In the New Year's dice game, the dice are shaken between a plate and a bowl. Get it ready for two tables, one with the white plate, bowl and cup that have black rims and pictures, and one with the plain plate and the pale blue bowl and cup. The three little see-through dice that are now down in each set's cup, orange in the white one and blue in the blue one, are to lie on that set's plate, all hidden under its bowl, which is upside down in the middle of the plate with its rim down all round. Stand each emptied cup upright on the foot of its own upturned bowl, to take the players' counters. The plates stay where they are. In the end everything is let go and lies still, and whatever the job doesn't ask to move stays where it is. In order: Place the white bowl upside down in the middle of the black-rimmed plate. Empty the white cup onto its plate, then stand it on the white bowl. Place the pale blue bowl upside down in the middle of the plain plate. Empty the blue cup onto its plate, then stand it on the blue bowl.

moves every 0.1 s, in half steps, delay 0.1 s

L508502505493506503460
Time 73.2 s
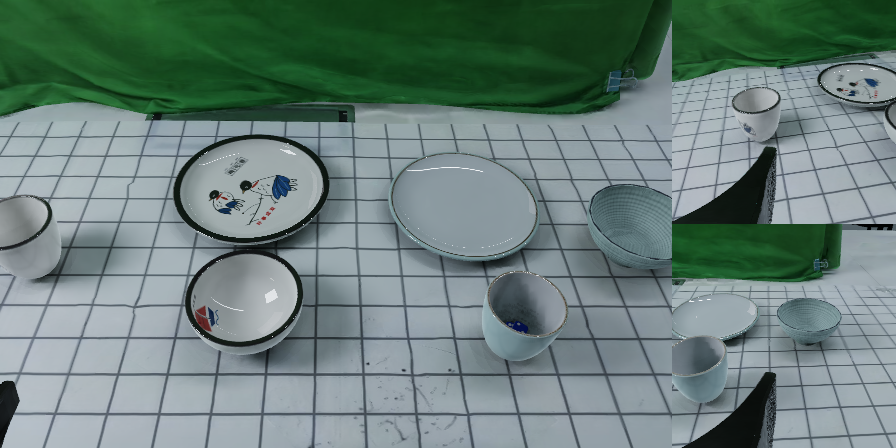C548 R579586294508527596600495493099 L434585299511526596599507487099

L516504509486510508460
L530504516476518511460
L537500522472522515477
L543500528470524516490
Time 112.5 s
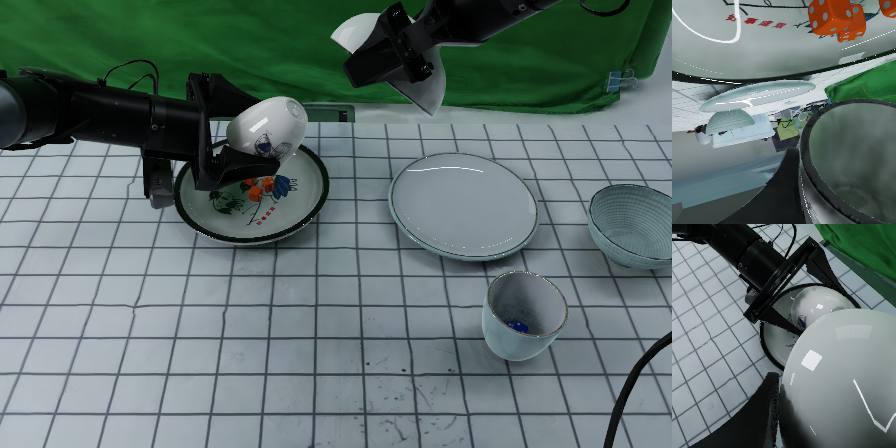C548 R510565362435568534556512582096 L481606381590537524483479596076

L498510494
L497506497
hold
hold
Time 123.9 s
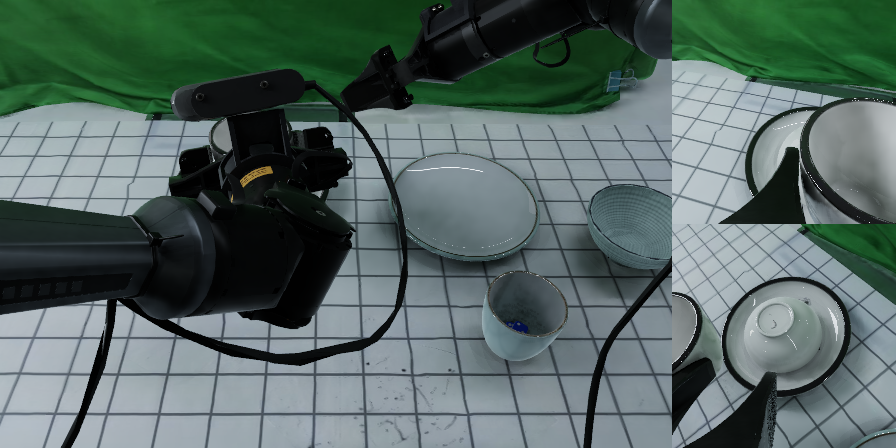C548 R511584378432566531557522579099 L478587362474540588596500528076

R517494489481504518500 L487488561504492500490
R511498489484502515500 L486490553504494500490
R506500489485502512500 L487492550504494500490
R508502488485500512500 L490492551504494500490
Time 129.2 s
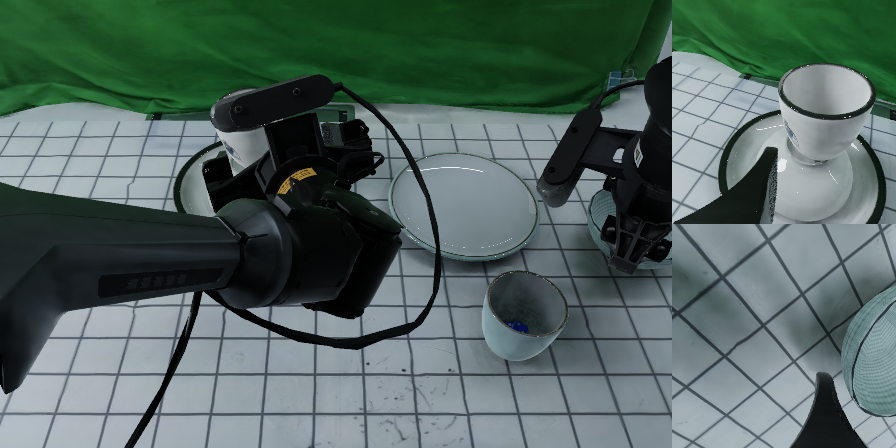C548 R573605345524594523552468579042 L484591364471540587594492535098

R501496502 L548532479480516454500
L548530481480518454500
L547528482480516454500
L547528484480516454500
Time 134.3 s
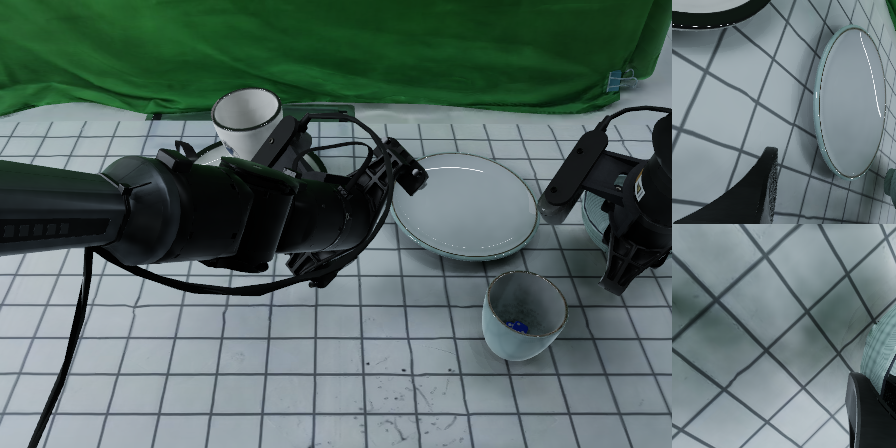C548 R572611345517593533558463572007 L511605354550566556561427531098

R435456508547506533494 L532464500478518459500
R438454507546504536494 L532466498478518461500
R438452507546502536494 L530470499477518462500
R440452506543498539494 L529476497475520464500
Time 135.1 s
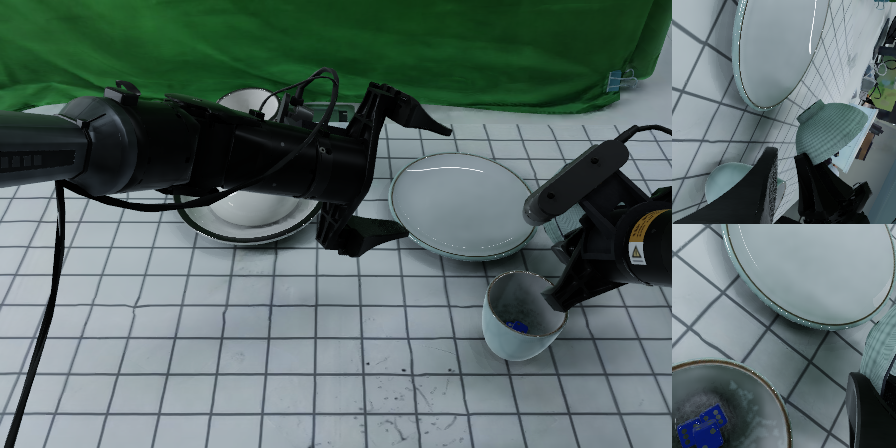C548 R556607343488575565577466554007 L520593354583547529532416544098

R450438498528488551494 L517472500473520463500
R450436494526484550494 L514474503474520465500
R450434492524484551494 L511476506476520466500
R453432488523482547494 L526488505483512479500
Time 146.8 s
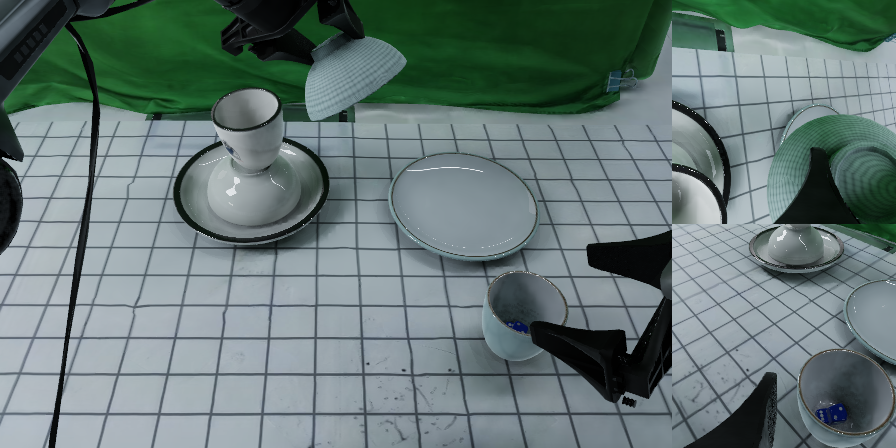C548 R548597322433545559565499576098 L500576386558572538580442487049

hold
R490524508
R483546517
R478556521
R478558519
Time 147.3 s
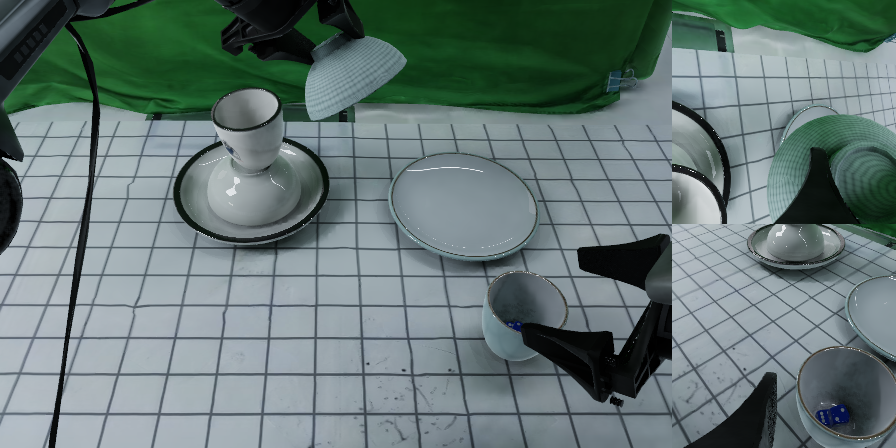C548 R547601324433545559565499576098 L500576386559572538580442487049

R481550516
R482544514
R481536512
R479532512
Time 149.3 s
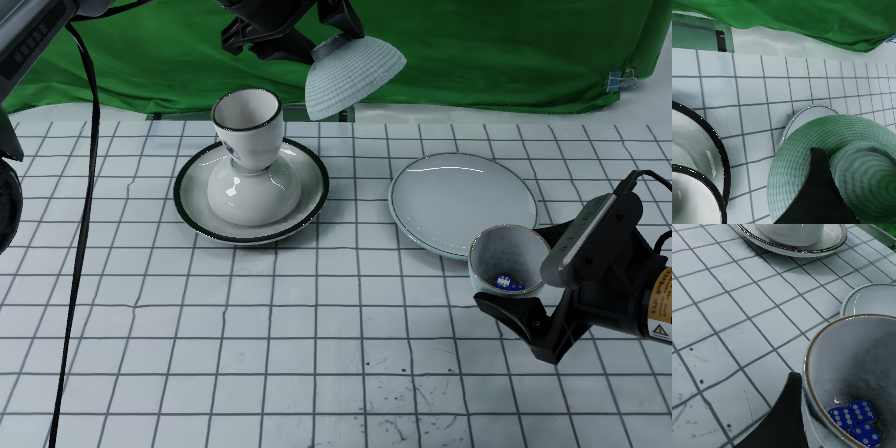C548 R539605336441552562560477576073 L500576386558572538580442487049

R497478559521502455490
R499478558521500455490
R499482558519500454490
R499490558516498453490
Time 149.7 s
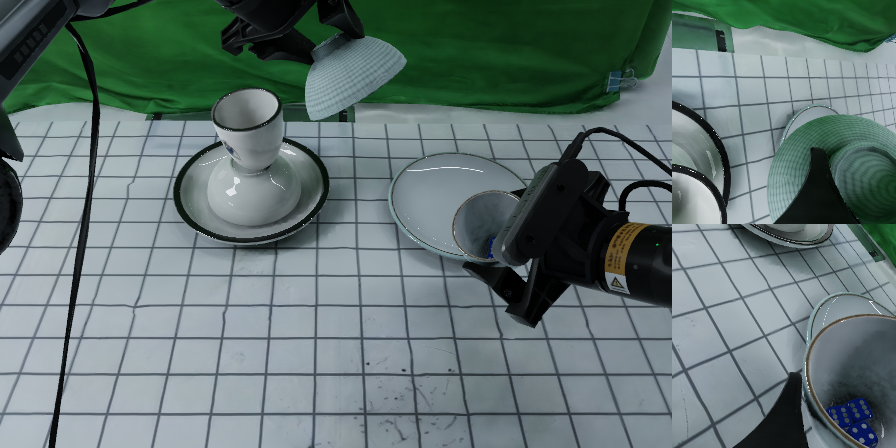C548 R537602345454557568550454573073 L500576386558572538580442487049

R502500559511498451490
R501504558506496450490
R502506555503494452490
R504506554501494452490
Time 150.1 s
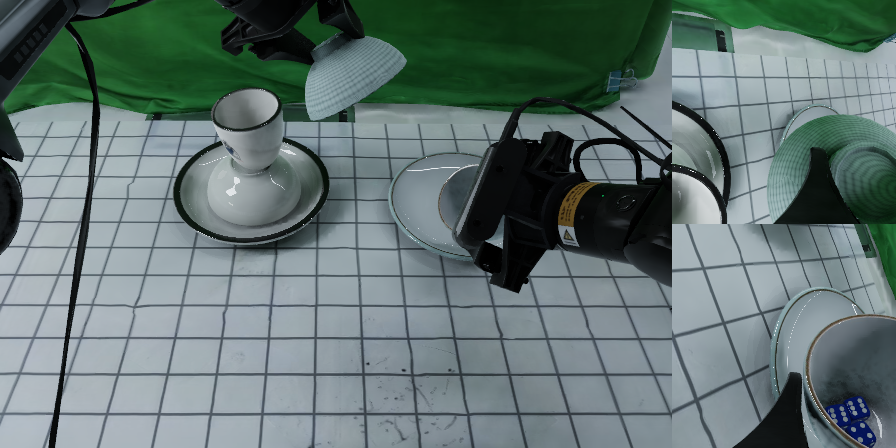C548 R536602354467563570531437571073 L500576386558572538580442487049

R506506554499492453490
R508506553498490451490
R511504549494486451490
R514502546490484452490
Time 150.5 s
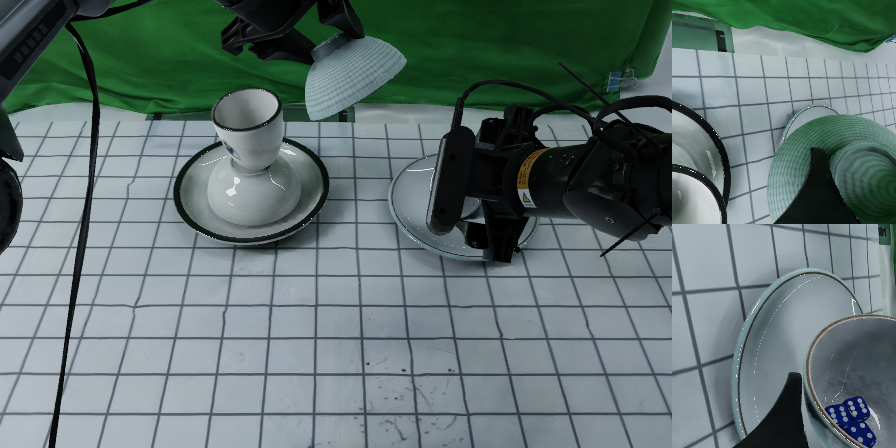C548 R535604363480570568510432573073 L500576386558572538580442487049

R515502539485482456490
R516500537482482460490
R517498532480480460490
R522498530478478461490
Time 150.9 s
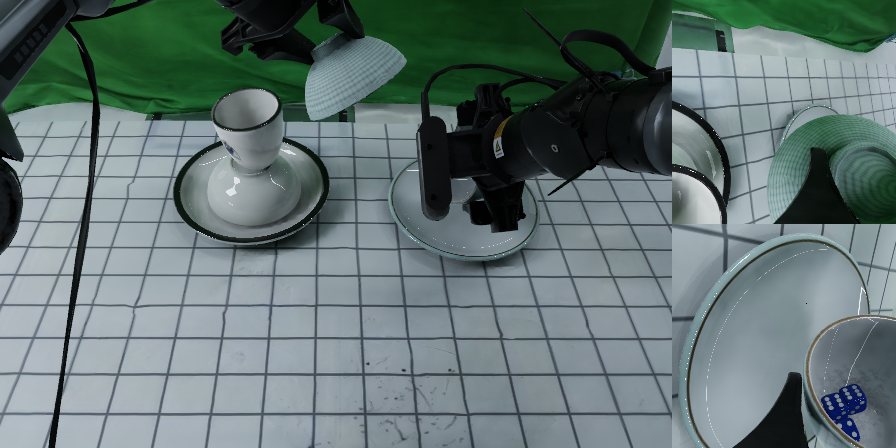C548 R536606371490578561485438577073 L500576386558572538580442487049

R527496526478478461490
R531494524477478464490
R534492521475478464490
R534492517477480468490
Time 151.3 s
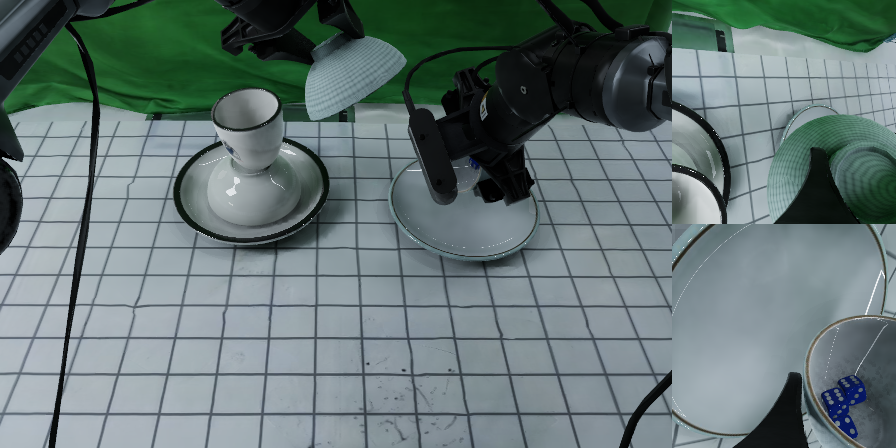C548 R538606377499586551462452579073 L500576386558572538580442487049

R529492508481486478490
R527494504484488481490
R527496502485488482490
R527496502484488481490
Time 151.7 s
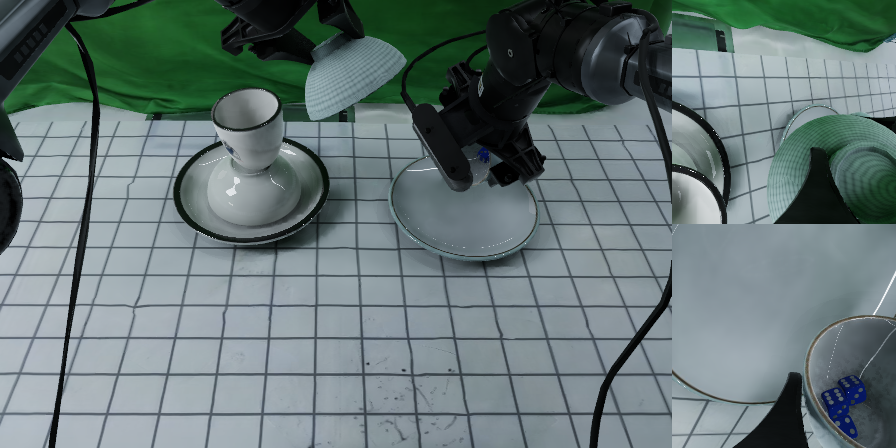C548 R541607380505590543448466579073 L500576386558572538580442487049

R524494501488490485490
R523494499488492485490
R526494501488492485490
R523492499491494488490
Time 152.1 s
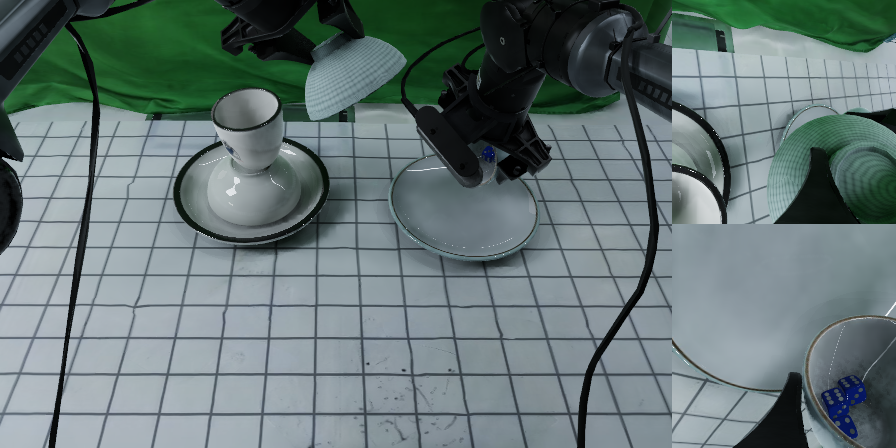C548 R542608381509592538440475576073 L500576386558572538580442487049

R520492496493498492490
R516490496496502495490
R516488496
R515488494
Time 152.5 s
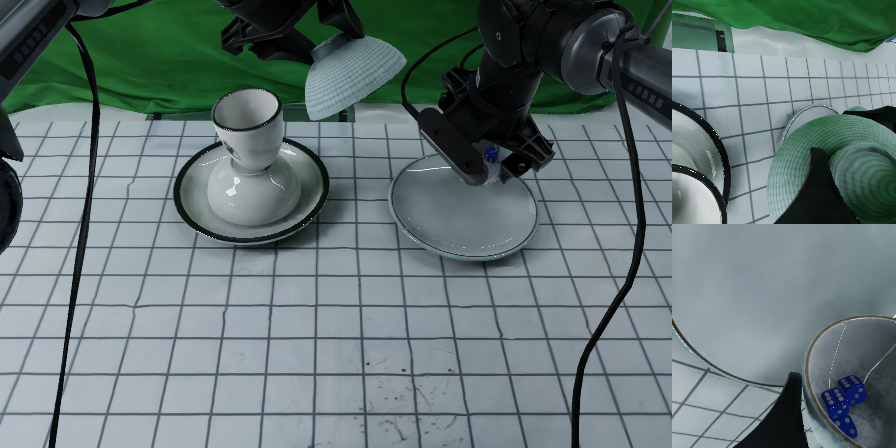C548 R543608381511593535437479575073 L500576386558572538580442487049

R513486495
R512488498
R508488499
R506490500
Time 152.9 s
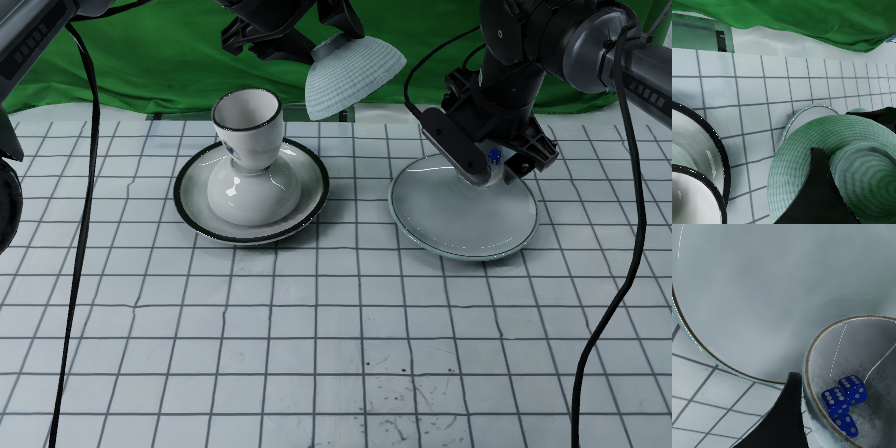C548 R544608381512593534438481576073 L500576386558572538580442487049

R503492501
R500492500
R500494500
hold
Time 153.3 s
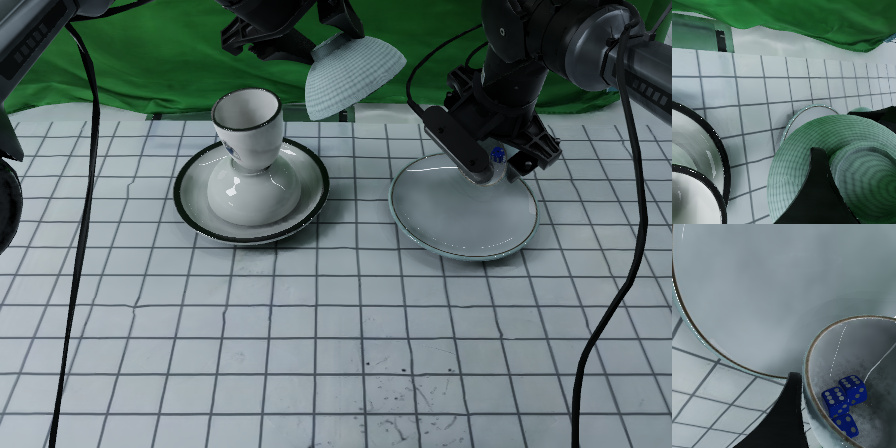C548 R545608381512593534438481576073 L500576386558572538580442487049

hold
hold
hold
hold
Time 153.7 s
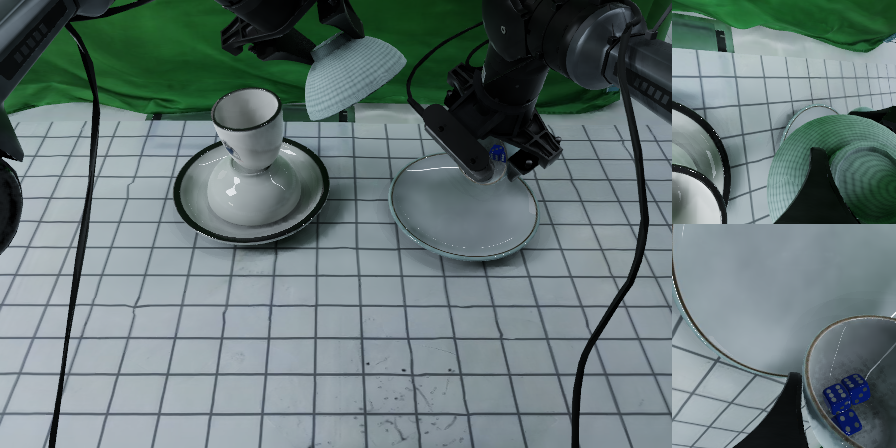C548 R545607381512593534438481576073 L500576386558572538580442487049

hold
hold
hold
hold
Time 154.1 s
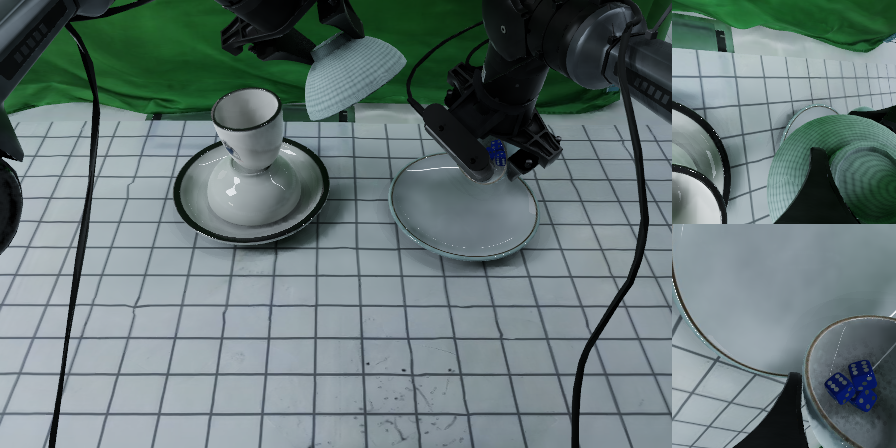C548 R545607381512593534438481576073 L500576386558572538580442487049

R499506498505500492490
R497512499511498485490
R495518498520498475490
R487524499524496469490
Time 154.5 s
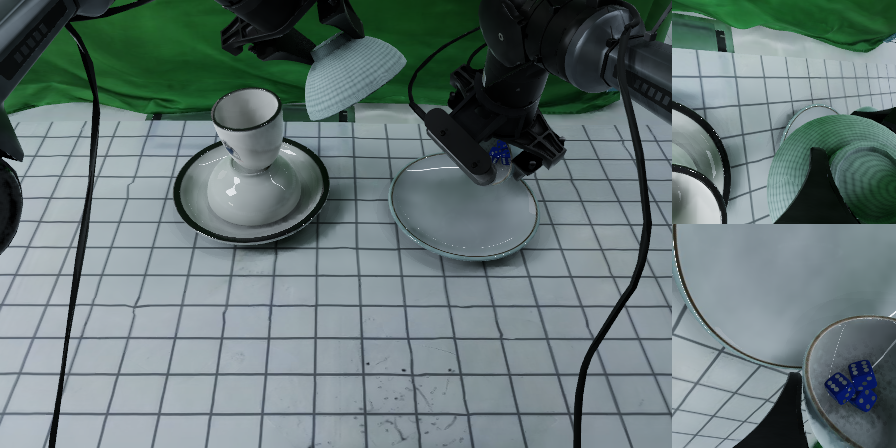C548 R546607381518591537437482576073 L500576386558572538580442487049

R485522499525496471490
R485518499525496471490
R487512501523496476490
R491510499520498479490
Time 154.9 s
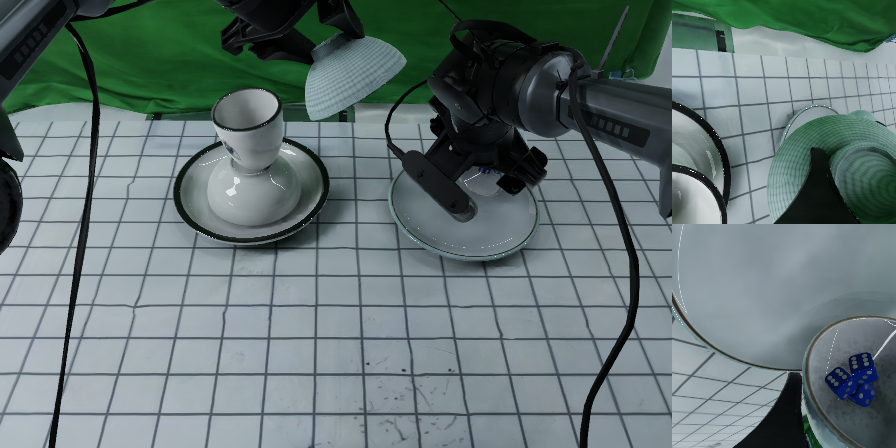C548 R544610380532581549432484572073 L500576386558572538580442487049

R493508498517498483490
R492508497514498486490
R492508497512498487490
R492508497511498489490
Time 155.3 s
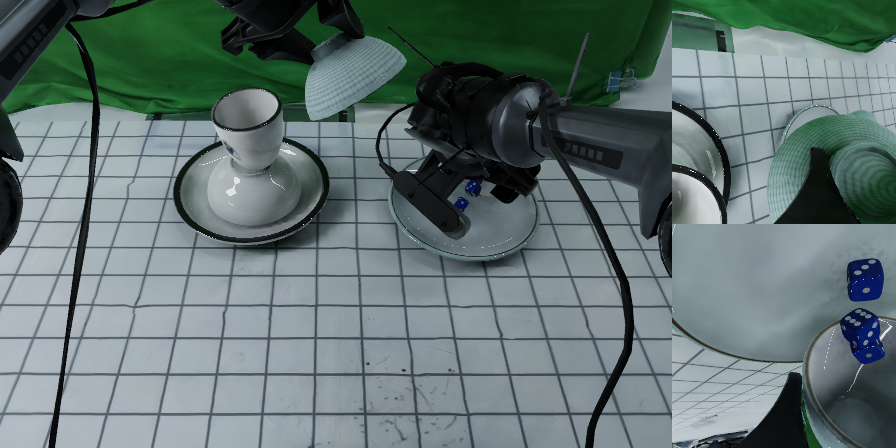C548 R544610380540572557430484570073 L500576386558572538580442487049

R492510495509498490490
R493514494506498489490
R493514494506498489490
R493514494506498489490
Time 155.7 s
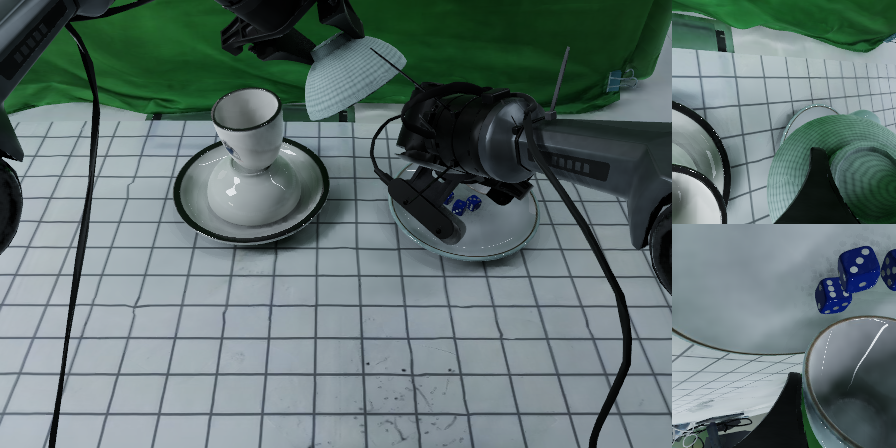C548 R543609380542566562429482568073 L500576386558572538580442487049

R496518491506500487490
R498520490506500487490
R500522489505500485490
R500522489505502485490
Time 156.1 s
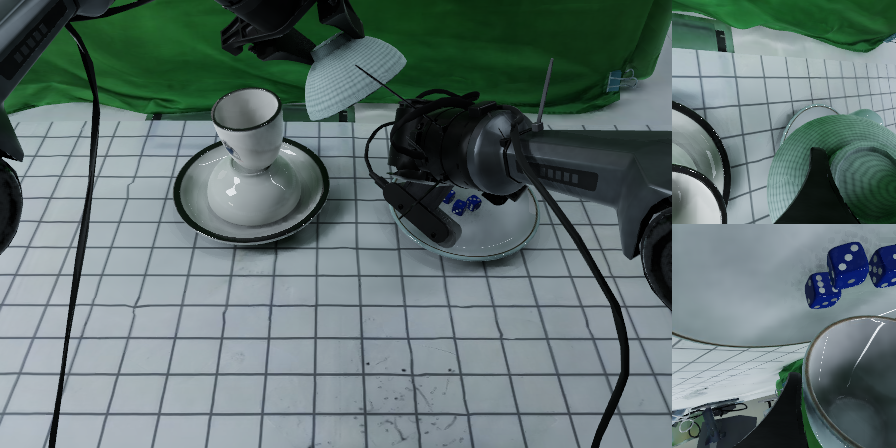C548 R542608380545561566428481567073 L500576386558572538580442487049

R502522489506502483490
R502520489508502482490
R501520487509502479490
R501520487509502479490
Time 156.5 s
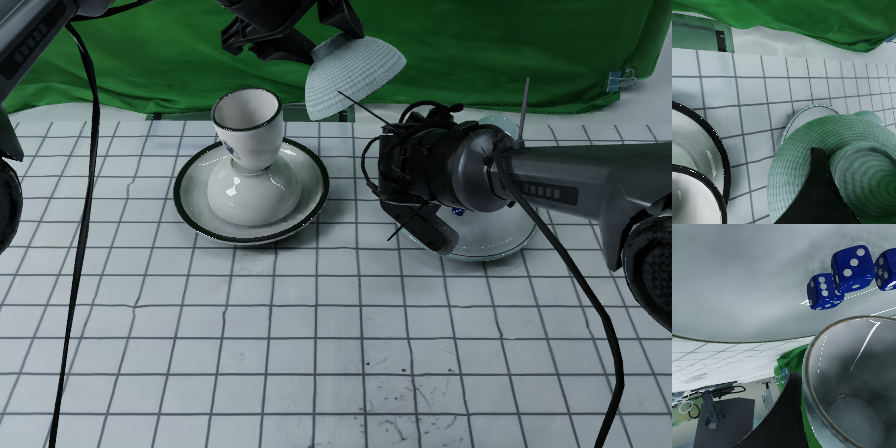C548 R541608380549554569427482566073 L500576386558572538580442487049

R499514487511502479490
R501508487511502479490
R499498486516502475490
R497490482518502469490
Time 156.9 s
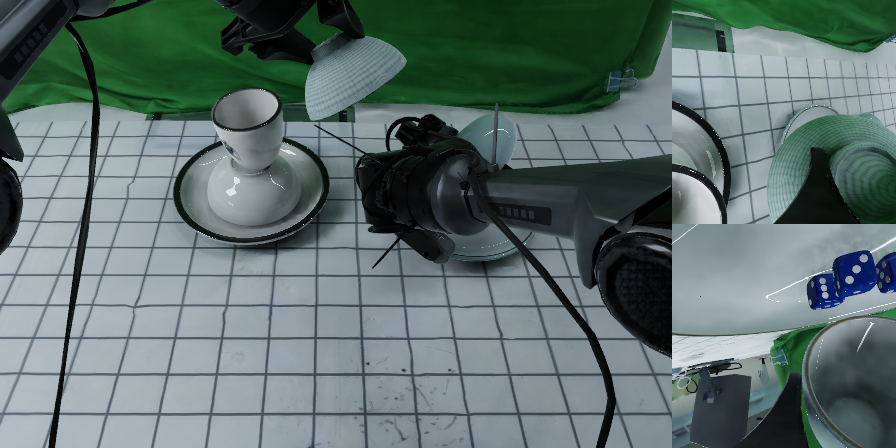C548 R540607379553543573425483564073 L500576386558572538580442487049

R497488482519502471490
R498490484517502472490
R499500487510502481490
R503508490504502488490
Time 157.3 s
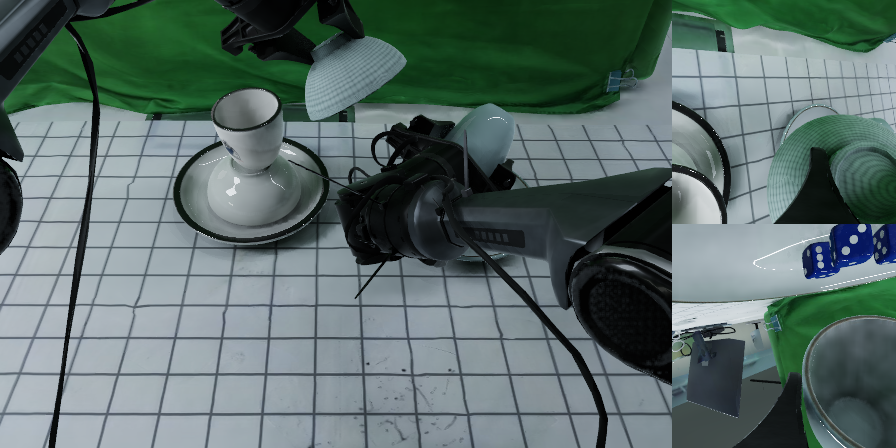C548 R539603378557529577423485563073 L500576386558572538580442487049

R505514492501502491490
R505516492499502492490
R505516492499502492490
R505516492497502493490
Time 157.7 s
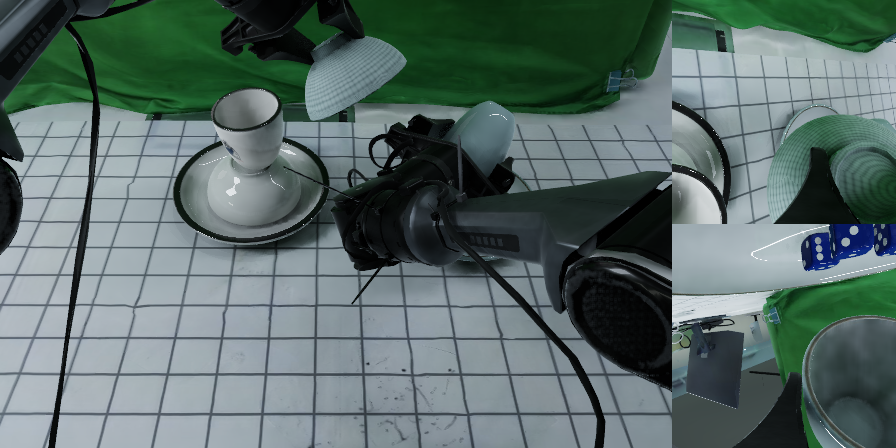C548 R539603377558526577423485563073 L500576386558572538580442487049

R503514492498500494490
R502510495
R501504497
hold
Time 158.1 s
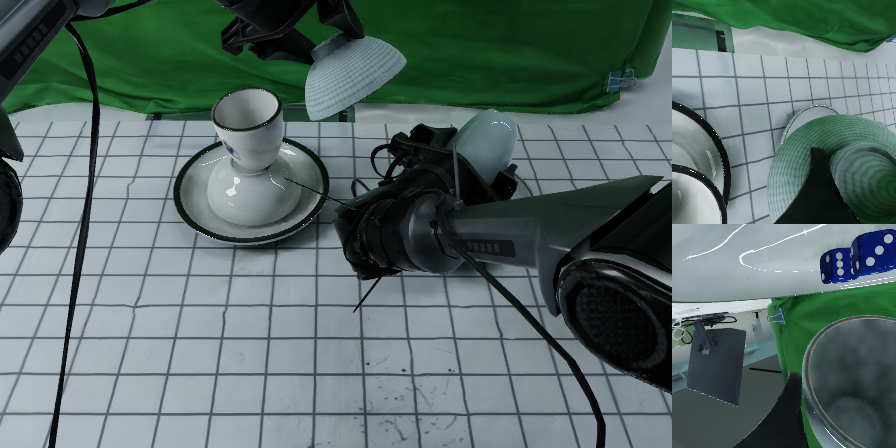C548 R540605377559525577423488563073 L500576386558572538580442487049

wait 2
R504496499497504510490
R508494499493508520490
R511488500490512534490
R510478503489514543490
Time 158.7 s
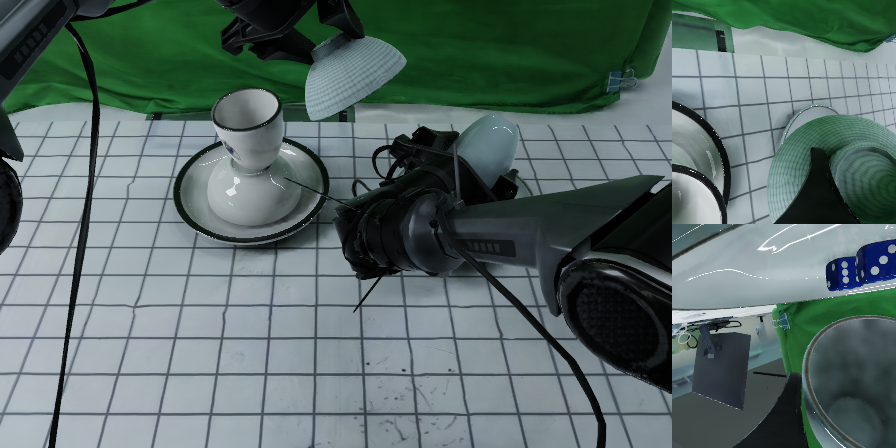C548 R540606376560529574425487565073 L500576386558572538580442487049

R513472506491516549490
R514472508490516551490
R511476506490516551490
R509478507490514551490
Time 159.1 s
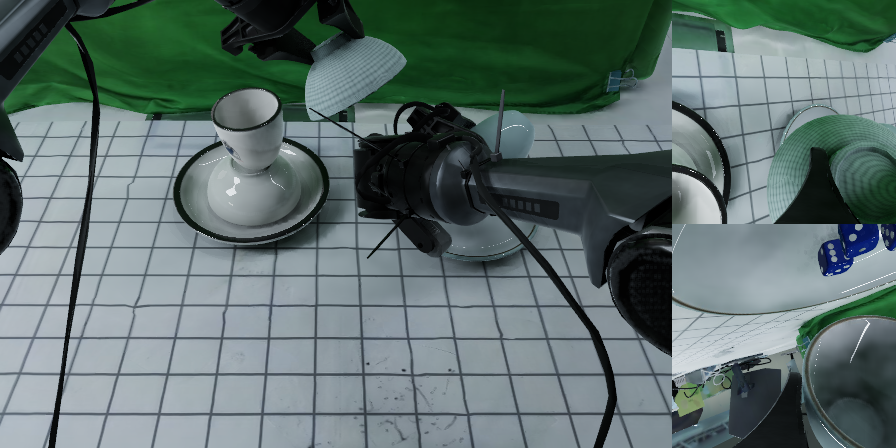C548 R543603375559548565438475574073 L500576386558572538580442487049

R507480508490514551490
R507480508492512552490
R506478510493512554490
R504476511495512553490
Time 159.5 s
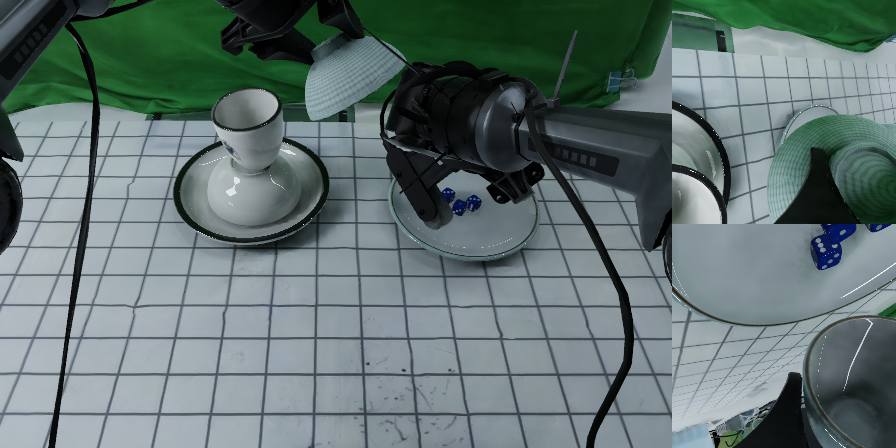C548 R547602375552566555454467583073 L500576386558572538580442487049

R501474513495512553490
R501474514497510553490
R501474514498510555490
R499472515500510554490
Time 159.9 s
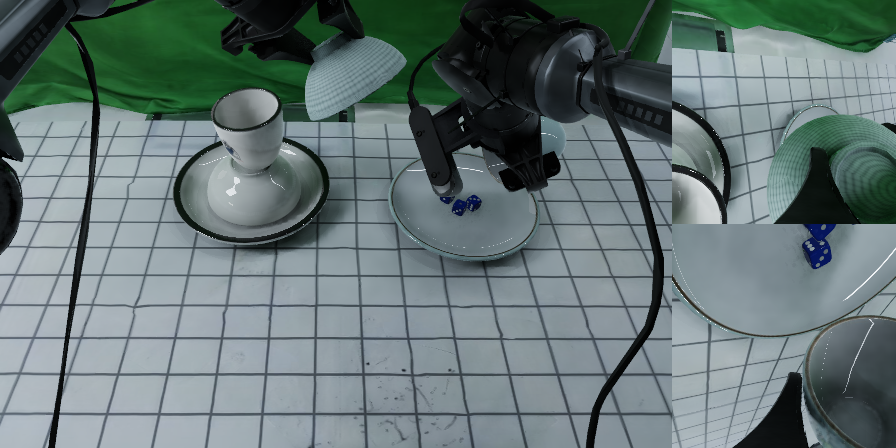C548 R550601374539581544473464589073 L500576386558572538580442487049

R498468518500510556490 L516508492504506509490
R498466518502510555490 L534516482509512518490
R497464520502510555490 L551528472515518527490
R497464520503512552490 L569538458516524530490
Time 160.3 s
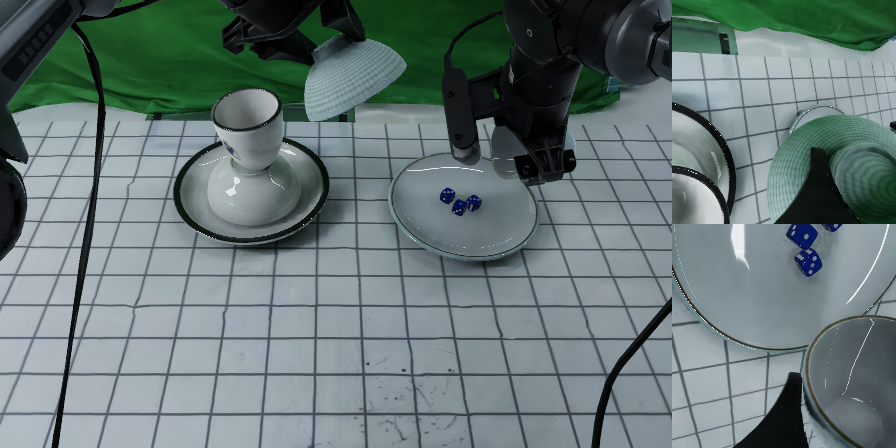C548 R553600374520591536492465593073 L501577385555574539583446483049

R495466519506508538490 L555532466511520524490
R496466517506508538490 L553526464514520525490
R498466516505508541490 L555526464519522527490
R498466518506508536490 L539522474515518522490
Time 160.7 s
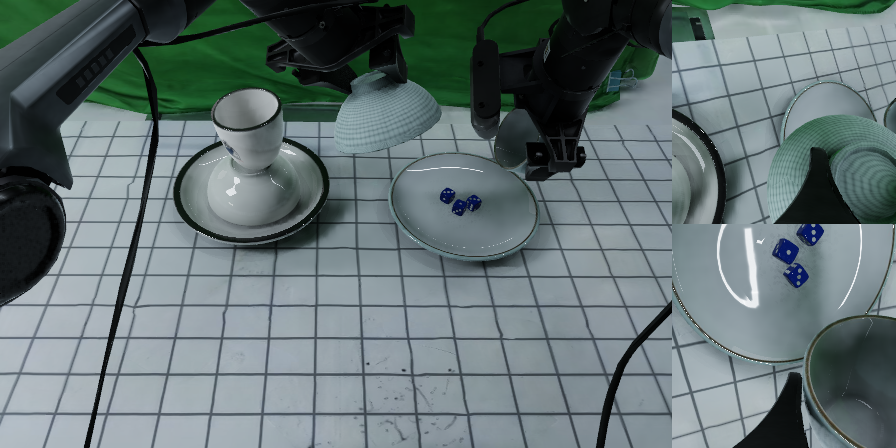C548 R554600375504595532505468595073 L511583379549579537587460470049

R501462519506510536490 L549524466516522524490
R501462519505510541490 L553526460518522525490
R498466518507508534490 L543526468515518522490
R501468519506508536490 L545530465515520522490
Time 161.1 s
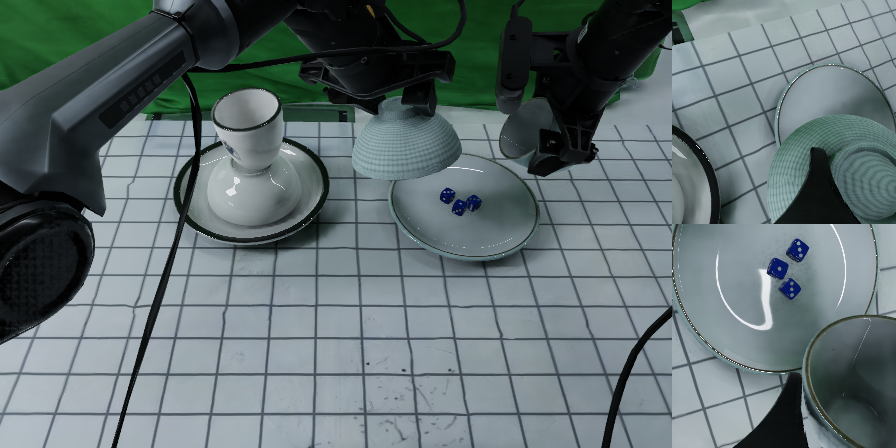C548 R555598375488595529517473595073 L519588373543582538587474458049

R501468519506510536490 L543524466517520521490
R501468519505508535490 L538526470517518521490
R503472518506510536490 L534522472514516518490
R503474518506510536490 L530516478512514515490
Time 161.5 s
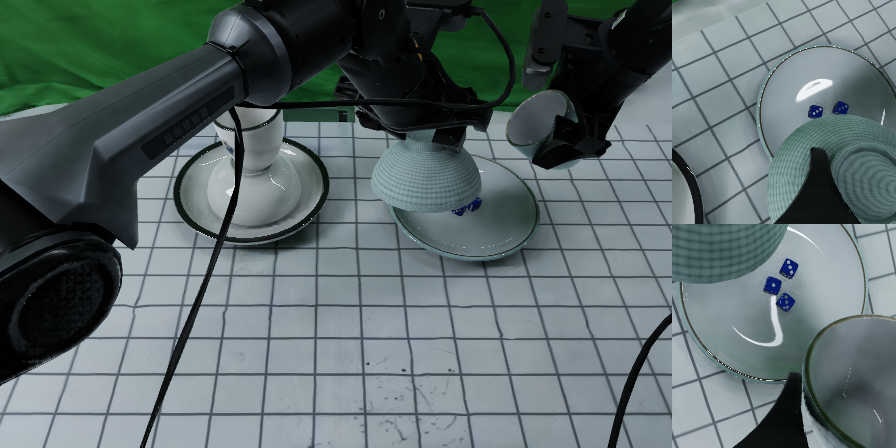C548 R557596375474592528526479594073 L526592367538583540584486448049

R503476518505510535490 L523516482510512513490
R502482516503508525490 L515514488508510510490
R503484514502508532490 L509514495505506507490
R506480515502510538490 L504512499502504506490
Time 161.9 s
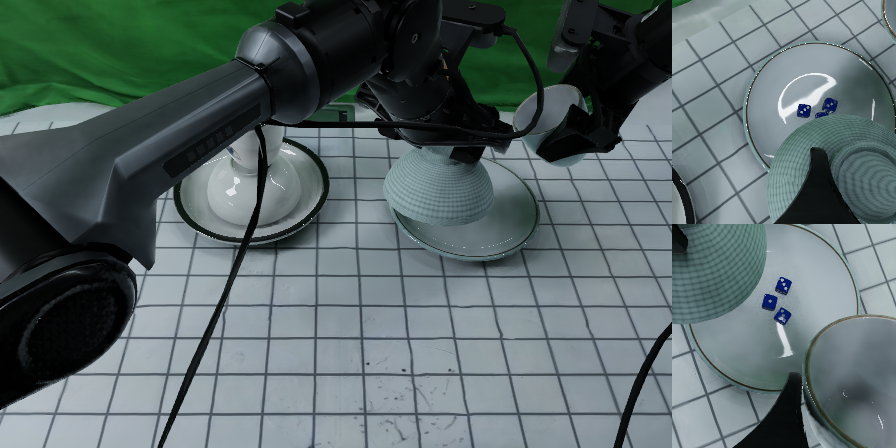C548 R558595375462588528534485593073 L529593364537583542582493443049

R505476517504510533490 L502508499
R507474519503512535490 L504508499
R507476517503512540490 L504508499
R504478516504510533490 L504508499
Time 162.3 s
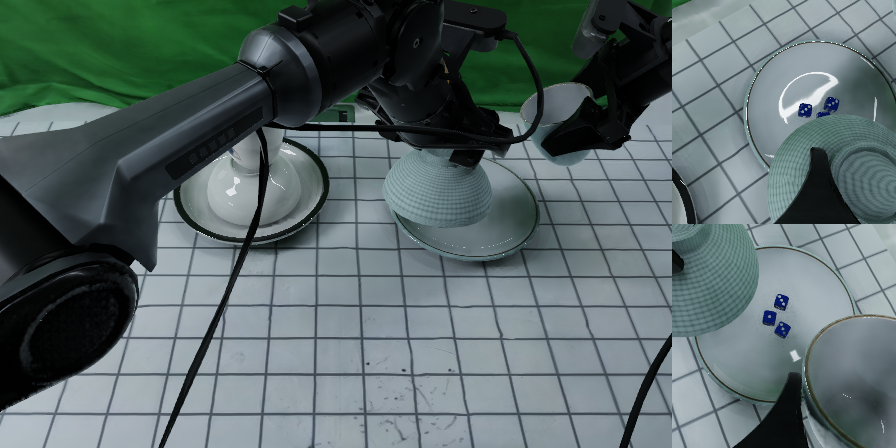C548 R559594376450582528541494591073 L529594364536583542581494442049

R507478517505510528490 L501504497
R506480515504508526490
R503484514504506520490
R501484514506506515490
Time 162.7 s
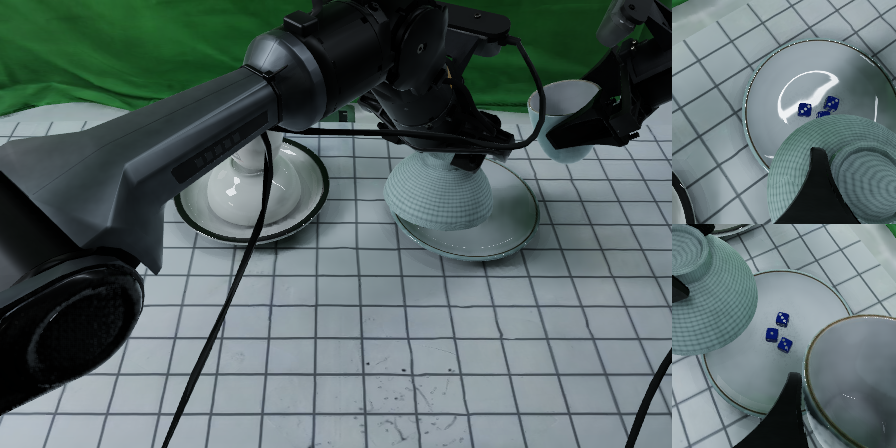C548 R561593376440575529545501589073 L530594364536583542581495441049

R499484515507504508490
R499484515507504506490
R501486514507504506490
R501484514508504505490
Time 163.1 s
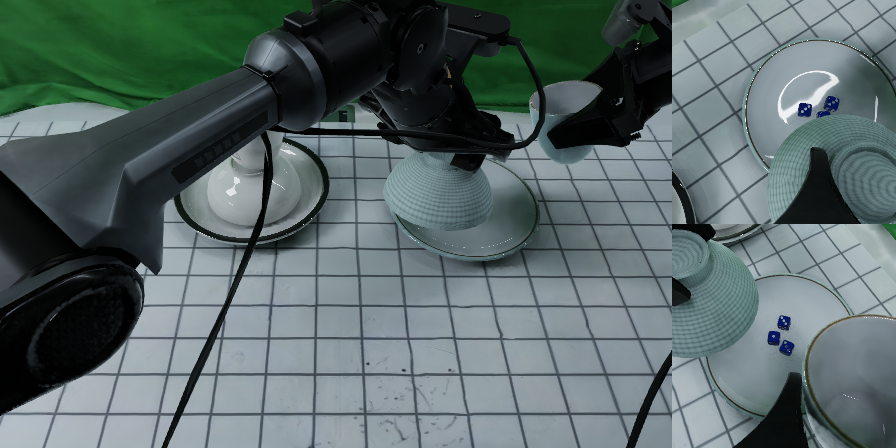C548 R561593377438573529546503589073 L530594364536583542581495441049

R501486513508504503490
R502490512505504502490
R503492507
R502494506
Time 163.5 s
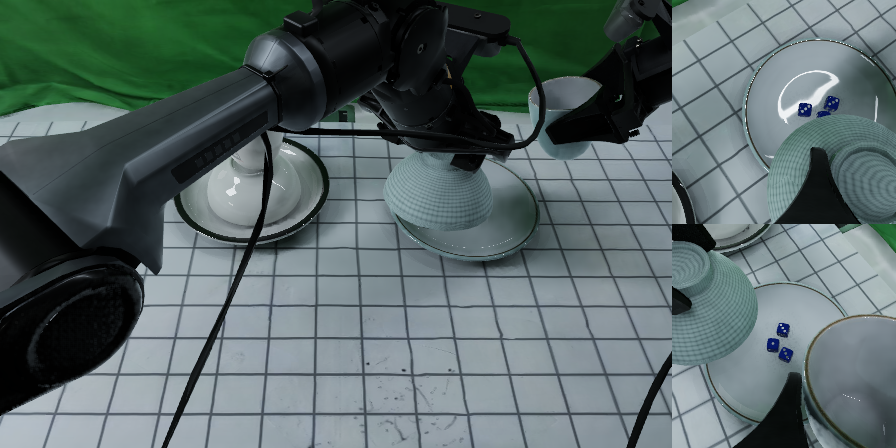C548 R560592377437571530546503589073 L530594364536583542581495441049

R501496504
R501496504
hold
hold
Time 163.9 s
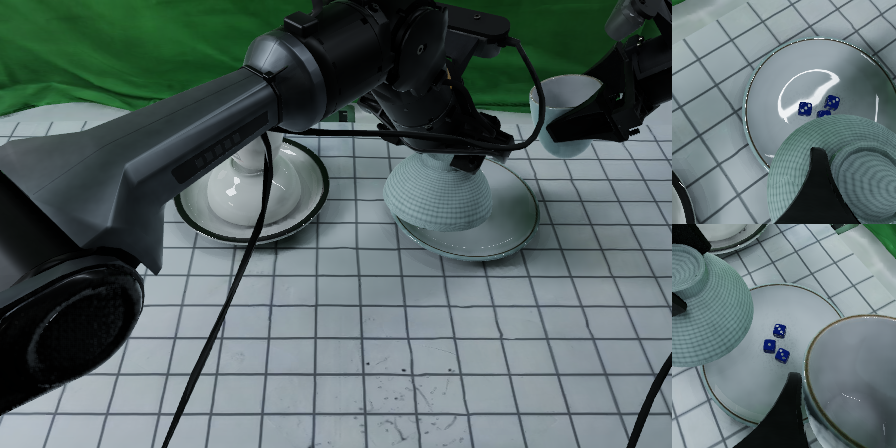C548 R561592378437571531547502588073 L530595364536583542581495441049

hold
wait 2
L519510521508498499490
L538520543514494497490
L536518537514496497490
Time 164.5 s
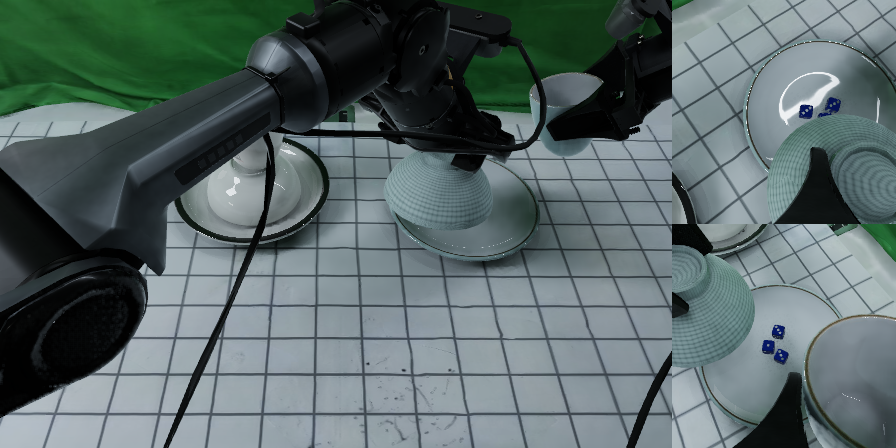C548 R561591378437571532547502588073 L531595366535582544581497441049

L540530542515494494490
L545534549519492493490
L545526549521492492490
L536530537514494492490
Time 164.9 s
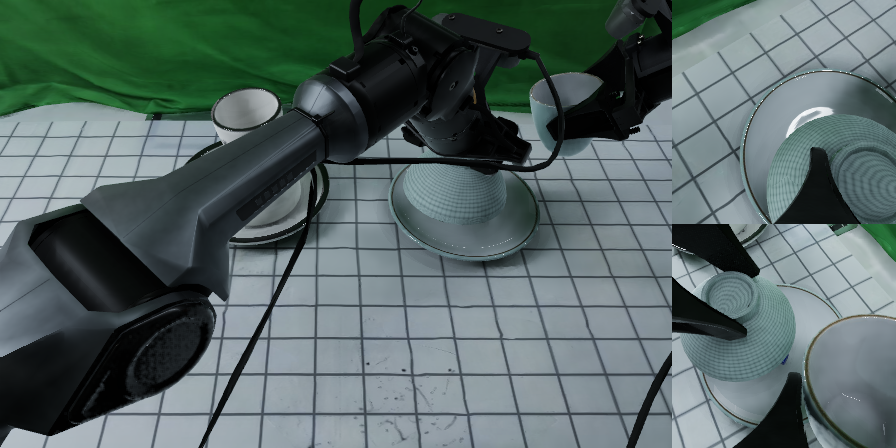C548 R561591378437571532547502588073 L537600373535578552582501443049

L526534528509496495490
L515532518503496497490
L508530510
L505530507
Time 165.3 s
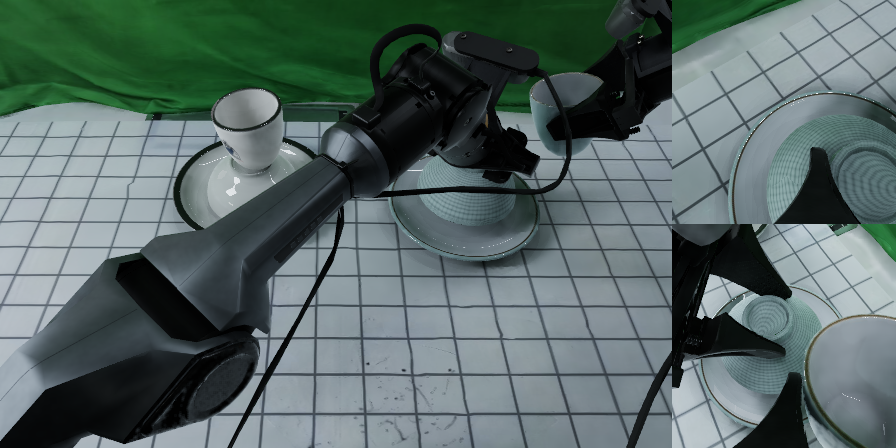C548 R561591378437571532547502588073 L541606377536575556583502444049

L506528504
L506528504
L506526504
L506516504
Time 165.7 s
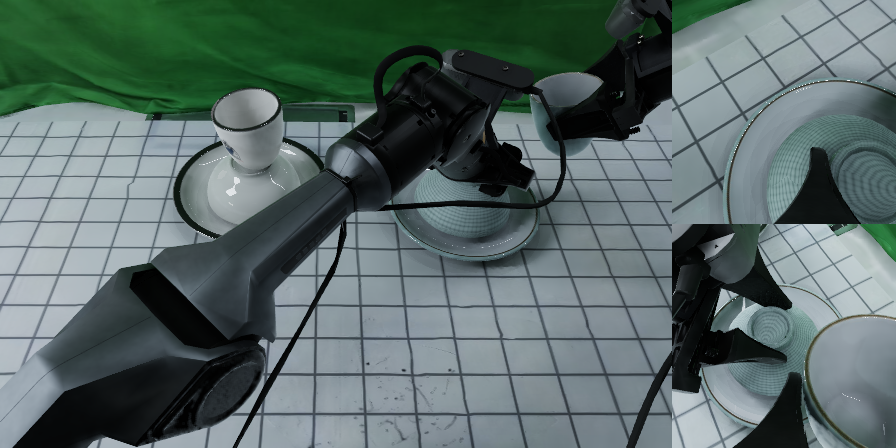C548 R561591378437571532547502588073 L541611377534576555583503445049

L506508504
L505508502
L503508501
L503508501
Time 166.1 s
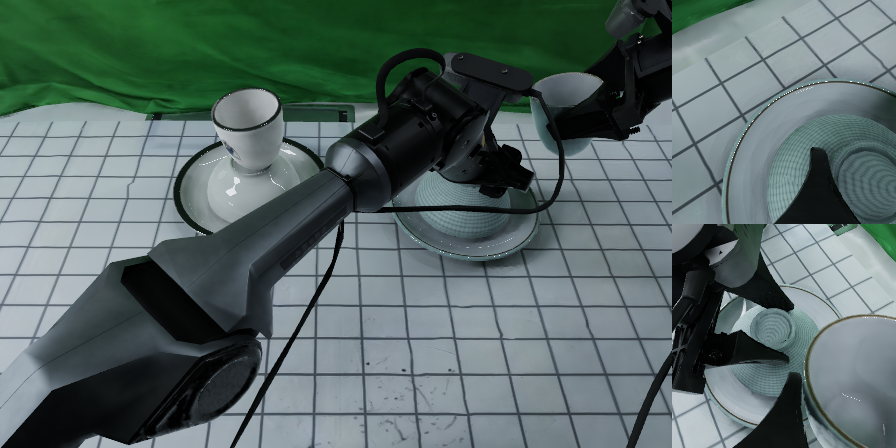C548 R561591378437571532547502588073 L541611377535575556583503445049

L503508501
L503508501498498501524
L502508499498500501524
L499508498498500501519
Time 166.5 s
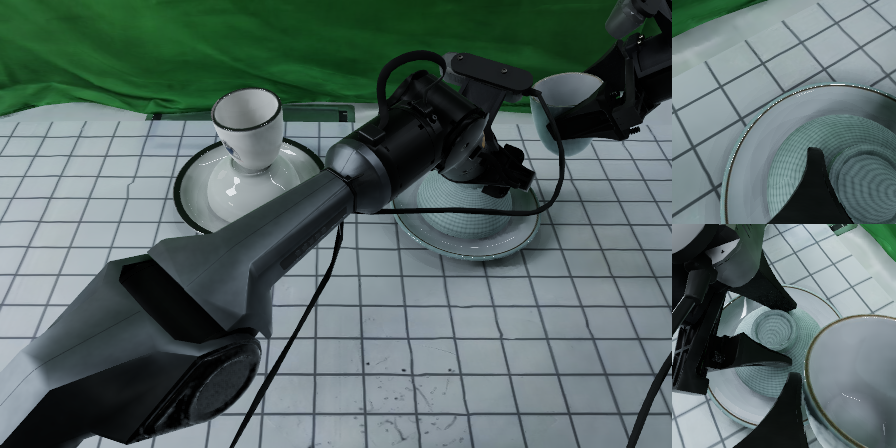C548 R561591378437571532547502588073 L542611378536574557584502446060

L499508496
L499504498
L503490501
L502490499
